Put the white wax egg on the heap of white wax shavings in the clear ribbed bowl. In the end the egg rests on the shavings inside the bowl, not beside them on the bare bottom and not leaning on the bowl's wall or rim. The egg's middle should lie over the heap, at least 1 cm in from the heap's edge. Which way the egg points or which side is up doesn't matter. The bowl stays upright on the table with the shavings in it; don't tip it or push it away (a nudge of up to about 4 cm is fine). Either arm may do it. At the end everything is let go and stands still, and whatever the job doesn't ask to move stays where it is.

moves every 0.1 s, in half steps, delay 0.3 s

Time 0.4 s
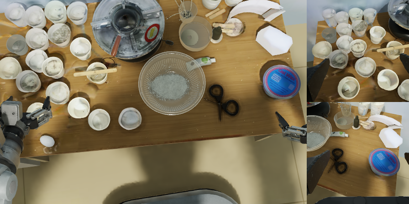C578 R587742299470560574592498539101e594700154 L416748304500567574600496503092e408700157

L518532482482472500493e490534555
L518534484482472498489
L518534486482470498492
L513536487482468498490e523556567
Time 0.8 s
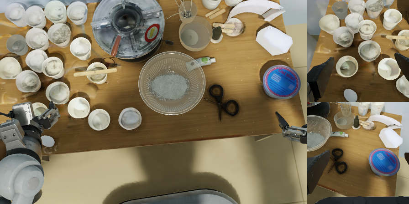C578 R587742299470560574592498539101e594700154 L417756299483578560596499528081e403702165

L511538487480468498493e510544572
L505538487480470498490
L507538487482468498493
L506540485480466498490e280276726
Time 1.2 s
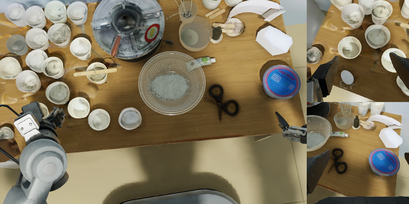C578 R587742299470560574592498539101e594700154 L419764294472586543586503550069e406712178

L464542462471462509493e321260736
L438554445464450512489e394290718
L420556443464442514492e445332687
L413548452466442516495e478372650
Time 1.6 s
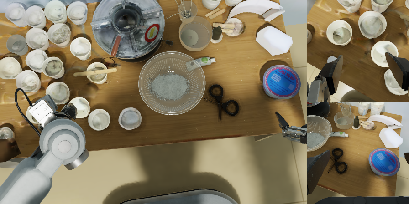C578 R587742299470560574592498539101e594700154 L428770295473591530578503562058e393704202

L421536469474452517500e496414610
L448520498485472512500e507460565
L484512500494488503500
L490510501496490502500
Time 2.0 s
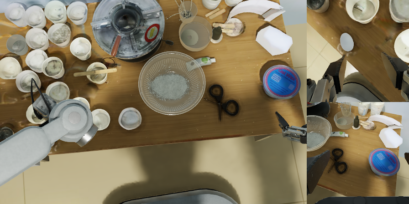C578 R587742299470560574592498539101e594700154 L423780286466594501557519580049e383682230

L492512495494488501500e507486527
L492514497492488501500e508480533
L488512503494490501500
L490512501494488501500
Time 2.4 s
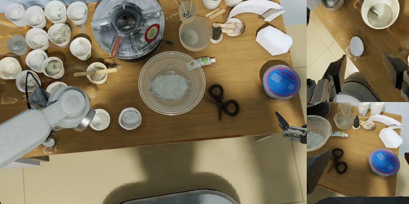C578 R587742299470560574592498539101e594700154 L419783285464593491547526585049e384677238

L492512497494488501500
L496508500498494500500e504490517
L498504500e501486512
L496498502
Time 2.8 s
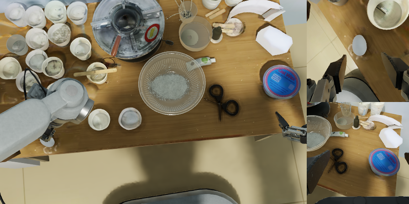C578 R587742299470560574592498539101e594700154 L418786285465592484540531587049e385676242

hold
hold
hold
L493528489
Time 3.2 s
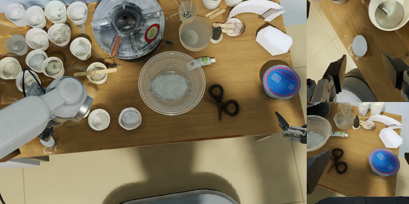C578 R587742299470560574592498539101e594700154 L417786285465592483538531587049e386675244

L486552478
L481554470
L482544478
L483538488
L485534490e505508507
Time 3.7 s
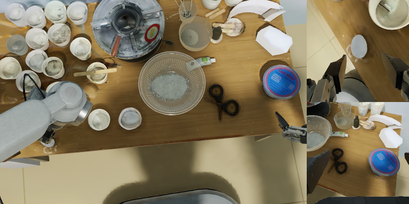C578 R587742299470560574592498539101e594700154 L416792283465592483539530587049e386676243

L487528491e505504509
L487520495
L490516499
L492516495
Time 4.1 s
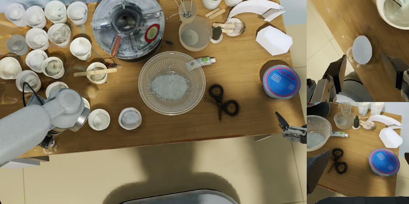C578 R587742299470560574592498539101e594700154 L414800280466592483538531587049e386678243

L493516491
L493516493
L493514493
L496510496498500502471
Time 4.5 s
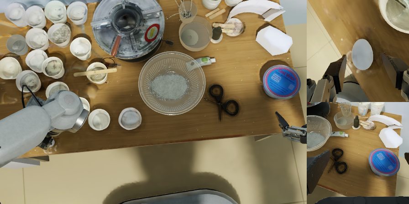C578 R587742299470560574592498539101e594700154 L412803280465592483538530587049e387679243

L496506496498500502471
L498502496498500500480
L496502496498500500489
L496502496498500500489
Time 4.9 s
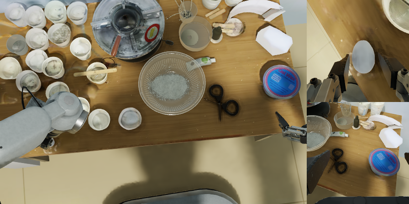C578 R587742299470560574592498539101e594700154 L411805280465592483538531587036e387680243

L496502498500500500489
L496500498
L496500498
hold
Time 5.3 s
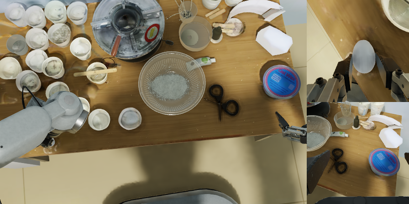C578 R587742299470560574592498539101e594700154 L412805280465592482539531587032e387680243

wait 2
L506486503
L511468507
L524436521
L531414530
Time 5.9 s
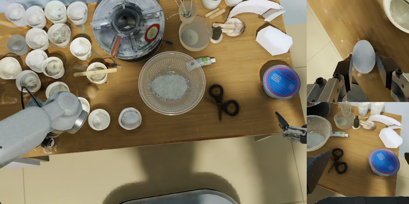C578 R587742299470560574592498539101e594700154 L411804279465592482538532587032e387679243

L538404536
L536404536
L521442524
L509480513
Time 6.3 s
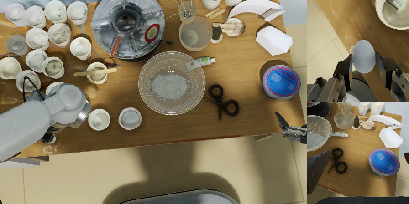C578 R587742299470560574592498539101e594700154 L416791282465592481538532587032e386675244

hold
hold
hold
hold
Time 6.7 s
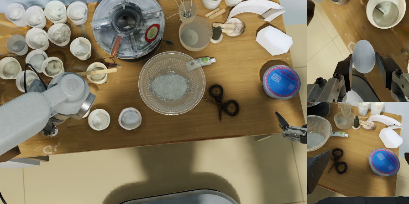C578 R587742299470560574592498539101e594700154 L419782286465592482539531587032e386672247

hold
L523500511
L546500521502504498490
L563500533506506497490
L563498533506504497490
L567500533506506497490
L565500535506506497490e533502544
L567500533506506497490e535500544
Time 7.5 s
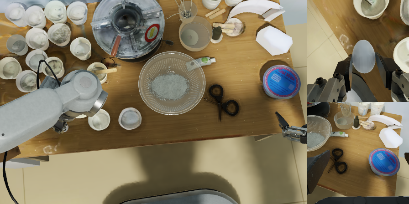C578 R587742299470560574592498539101e594700154 L429782289466593485541529587032e390673252

L563500535506506497490
L563502533506506497490
L565502535506504497490
L567500535507504495490
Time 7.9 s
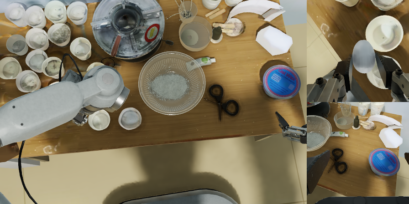C578 R587742299470560574592498539101e594700154 L443782295468594490545524586032e397675260

L565500533507504495490
L565502531506504497490
L569504534506506497490
L567504533504506496490
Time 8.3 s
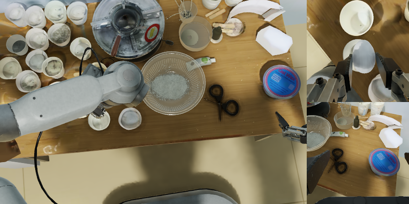C578 R587742299470560574592498539101e594700154 L456781302470595495549519585032e405677267

L565502533504504496490
L567502533506504497490
L567502531506504497490
L567504531507504495490
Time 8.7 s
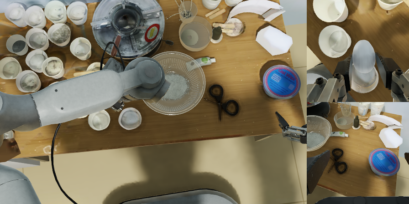C578 R587742299470560574592498539101e594700154 L470782308473596500553515584032e414679273

L567502533507504495490
L565502531506504497490
L567502533506506497490
L567510533504506496490
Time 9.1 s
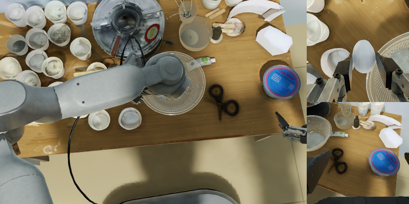C578 R587742299470560574592498539101e594700154 L483782314475597505556510582032e423681278

L565516533504504496490
L559530529506504497490
L554540526507504495490
L536550516
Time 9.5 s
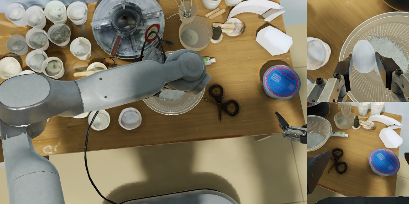C578 R587742299470560574592498539101e594700154 L497782320478597509560506580032e434684282

L521552510502502500490
L513546507e524538484
L506528501e511528487
L504524496
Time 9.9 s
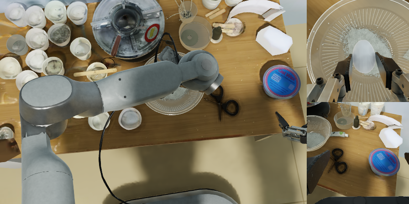C578 R587742299470560574592498539101e594700154 L507790325481597514562501579032e442689282

L504524500
L502526500
L500522500
L500520500
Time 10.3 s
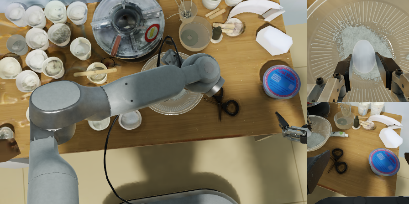C578 R587742299470560574592498539101e594700154 L508796325481597514562501578032e445693280

L502518500
L502518500
L500518500
L500514500
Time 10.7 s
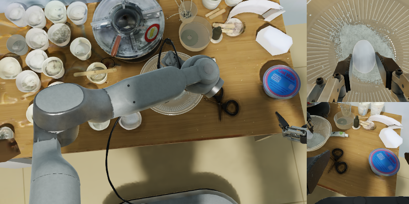C578 R587742299470560574592498539101e594700154 L509799326481597514562501578032e447695280

L500508500
L500504500
hold
hold
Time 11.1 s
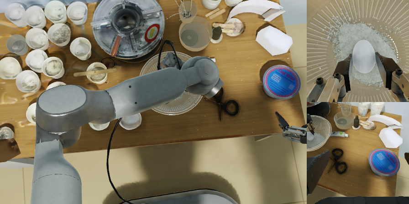C578 R587742299470560574592498539101e594700154 L509801326481597514562501579032e447696279

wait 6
L502500500500500498529
L502500500500500498529
L500496498500500500522
L502492498500500500506
L504466496
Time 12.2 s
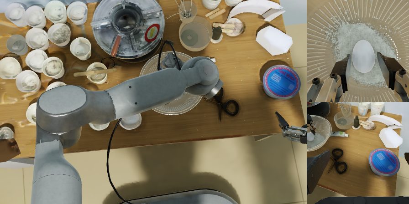C578 R587742299470560574592498539101e594700154 L509802326481597514562501578046e447696279

L506440497
L512416499
L514404498
L514406500
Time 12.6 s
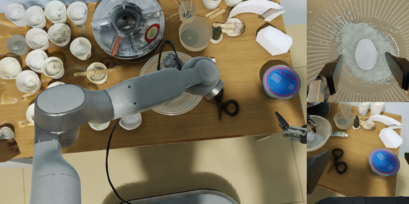C578 R587742299470560574592498539101e594700154 L509798325480597514562501578060e446695280

L514412500
L508448501
L506480503
L500496498
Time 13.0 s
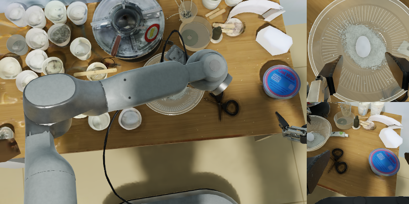C578 R587742299470560574592498539101e594700154 L510781324480597514562501578060e444687283

L500496498
hold
hold
hold
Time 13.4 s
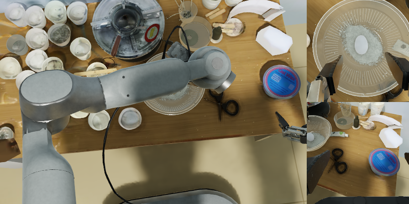C578 R587742299470560574592498539101e594700154 L511777324481597514562501578060e443684284

hold
hold
hold
hold
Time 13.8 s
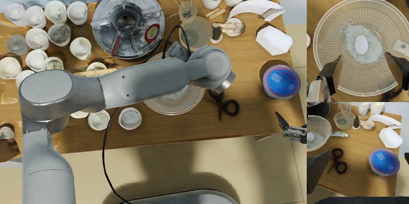C578 R587742299470560574592498539101e594700154 L511777324481597514562501578060e443684285

hold
hold
hold
hold
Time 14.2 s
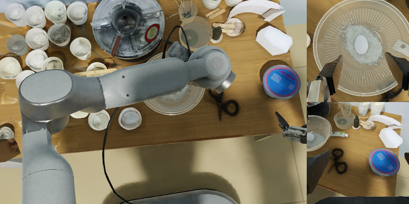C578 R587742299470560574592498539101e594700154 L511777324481597514562501578060e443684285

hold
hold
hold
hold
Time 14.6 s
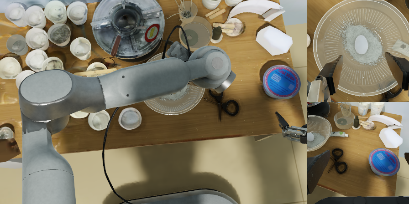C578 R587742299470560574592498539101e594700154 L511777324481597514562501578060e443684285

done
